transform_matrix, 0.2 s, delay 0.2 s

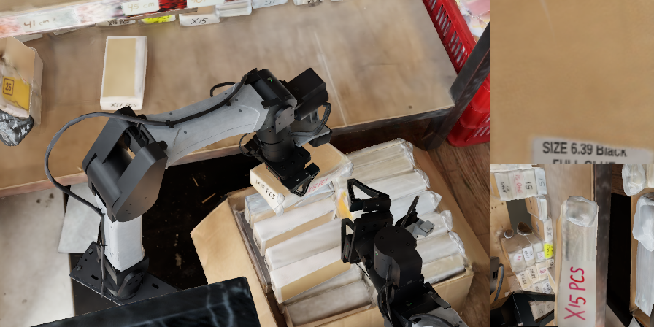R 290 3 359, 68 63 -37, -33 -18 -93, 98. L 299 135 338, -1 -24 -97, -41 -88 22, 91. Camera -119 -2 1261, 39 21 -90, 47 -88 0
right matrix: 0.653 -0.330 0.682 0.290 -0.753 -0.184 0.632 0.003 -0.083 -0.926 -0.368 0.359; gripper: 0.098
left matrix: 0.912 -0.411 -0.010 0.299 -0.401 -0.884 -0.241 0.135 0.090 0.224 -0.971 0.338; gripper: 0.091

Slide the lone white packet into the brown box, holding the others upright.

right matrix: 0.648 -0.294 0.703 0.298 -0.758 -0.160 0.632 0.005 -0.073 -0.942 -0.327 0.369
left matrix: 0.912 -0.410 0.030 0.299 -0.386 -0.878 -0.283 0.127 0.142 0.247 -0.959 0.367; gripper: 0.070
